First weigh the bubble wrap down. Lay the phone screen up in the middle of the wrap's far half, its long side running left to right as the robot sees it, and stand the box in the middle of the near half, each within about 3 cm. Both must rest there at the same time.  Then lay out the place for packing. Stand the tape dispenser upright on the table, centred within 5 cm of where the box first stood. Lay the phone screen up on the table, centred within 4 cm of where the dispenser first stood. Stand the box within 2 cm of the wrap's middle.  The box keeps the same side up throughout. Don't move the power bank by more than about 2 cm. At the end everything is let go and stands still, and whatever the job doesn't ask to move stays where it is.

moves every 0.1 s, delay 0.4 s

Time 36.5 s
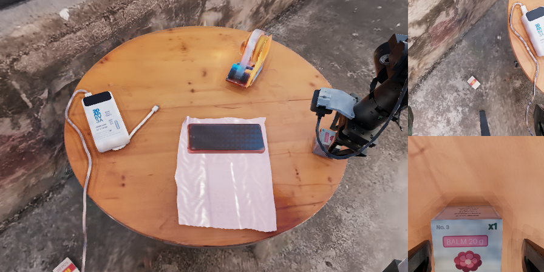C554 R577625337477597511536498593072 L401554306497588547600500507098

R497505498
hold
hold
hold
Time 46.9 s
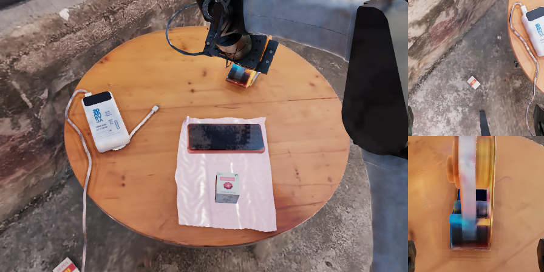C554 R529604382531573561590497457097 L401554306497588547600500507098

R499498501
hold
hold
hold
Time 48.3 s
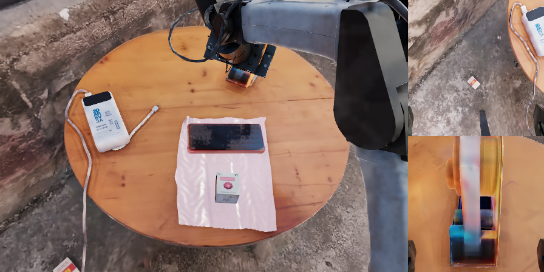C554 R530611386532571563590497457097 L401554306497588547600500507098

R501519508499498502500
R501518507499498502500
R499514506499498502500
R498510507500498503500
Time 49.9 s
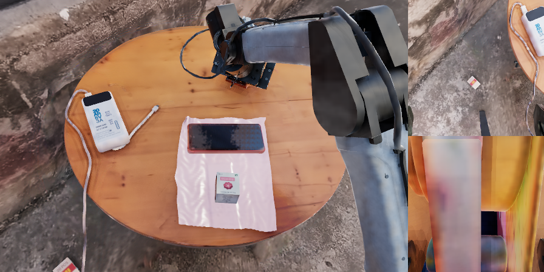C554 R535627394532571562591496458097 L401554306497588547600500507098

R498502499
R499502499
hold
hold
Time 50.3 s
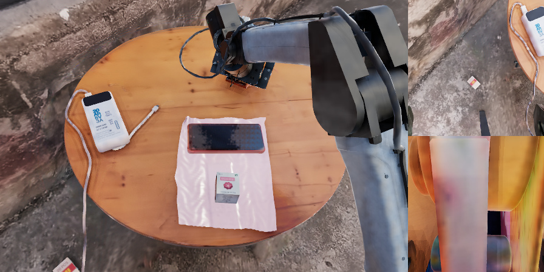C554 R535627394531572563591497459097 L401554306497588547600500507098

hold
R501501499500500500460
R501501499500500500460
R501501499500500500460
R501502499500500500460
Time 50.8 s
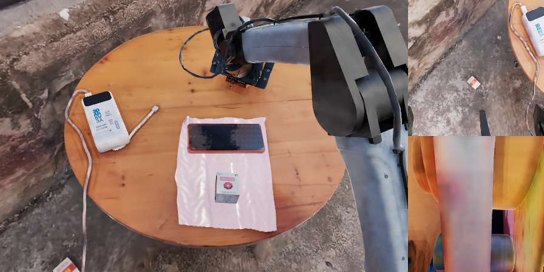C554 R534627394530572563591497459097 L401554306497588547600500507098

R501502499500500500460
R501501499500500500460
R502492496
R503482494
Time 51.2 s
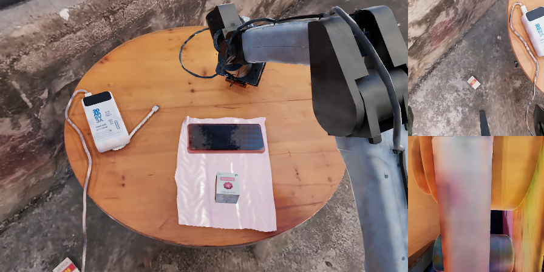C554 R534627395530572563591498459061 L401554306497588547600500507098

R510477484499493500490
R516472475498488500490
R522471469499481500490
R521470474502477501490
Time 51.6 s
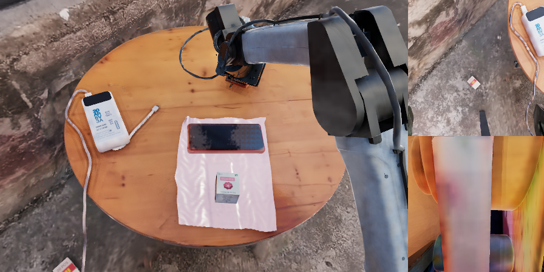C554 R534627395530571563591498459061 L401554306497588547600500507098

R518470479506474502490
R515470482507472503490
R512470484509470503490
R510470485509469503490
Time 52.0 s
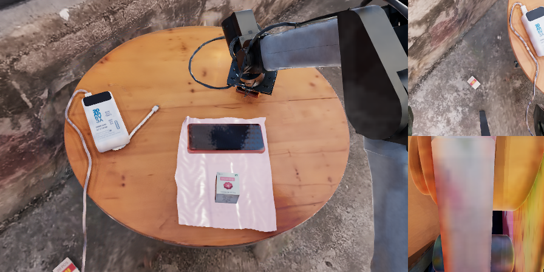C554 R540627384523576561595495470061 L401554306497588547600500507098

R509470485510469503490
R509470484510469503490
R509470483510468503490
R509469482510468503490
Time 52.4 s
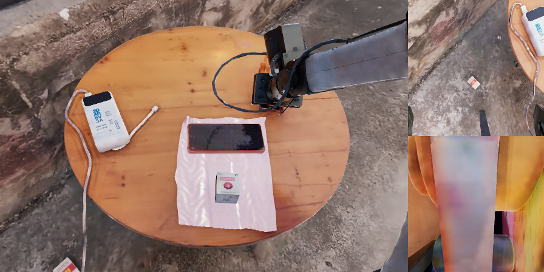C554 R550626372507578562600497494060 L401554306497588547600500507098

R508470482511467503490
R507470481511467503490
R507470479511466503490
R506471478511465503490
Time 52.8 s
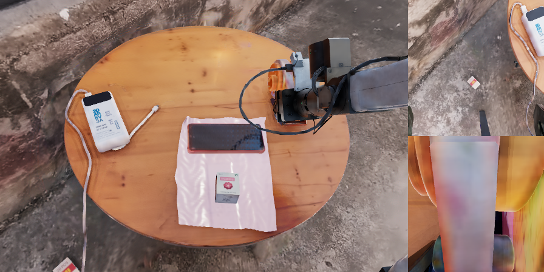C554 R558626362489579560598500519060 L401554306497588547600500507098

R506472476510464503490
R506474473510464503490
R505477470509464504490
R505475474510465505490
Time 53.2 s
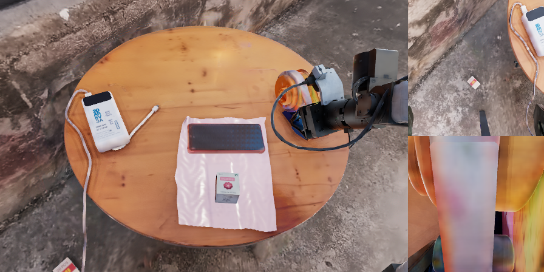C554 R565625353472578556591503542060 L401554306497588547600500507098

R499474485511472505490
R496482488509476505490
R494491487507480506490
R495494488505484507490
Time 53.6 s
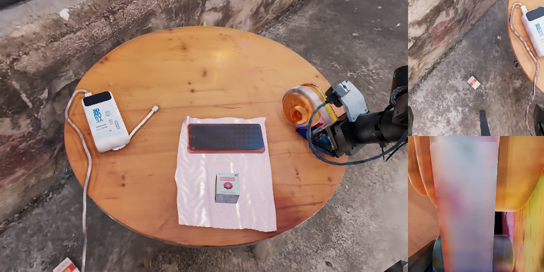C554 R573625342457578545576504565060 L401554306497588547600500507098

R497492492505488507490
R495490499506491506490
R493489503506493506490
R492492503505496507490
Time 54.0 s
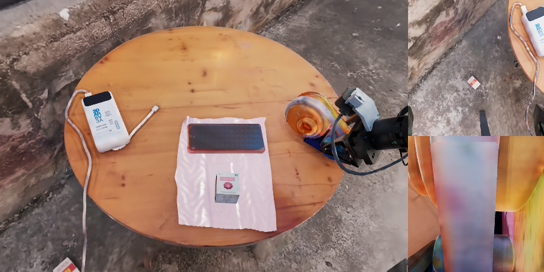C554 R576625337448577538561502579060 L401554306497588547600500507098

R493494503504497507490
R493494503503498507490
R493496502502498506490
R494499501502499506490
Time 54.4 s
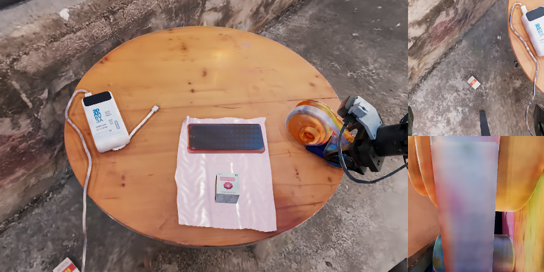C554 R577627335446576536556500583060 L401554306497588547600500507098

R494498500501499505490
R494498500500499505490
R494498499500499505490
R494498498499500505490
